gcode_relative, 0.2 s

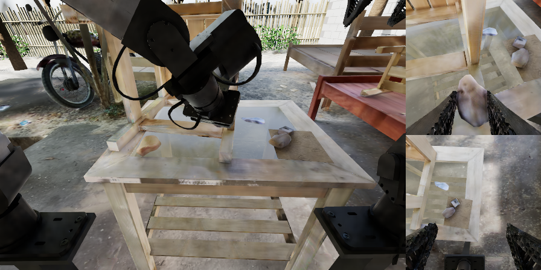R 273 -355 309, 45 1 -89, -1 -100 -1, 94. L 213 -39 117, 69 -29 -66, -40 -91 -2, 42. Camera -172 2 304, 85 0 -52, -1 -100 -1

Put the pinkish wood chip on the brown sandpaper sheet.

T2 G91 G1 X-3.3 Y-25.8 Z-1.6 A0.0 B0.6 C-1.7 S37.6
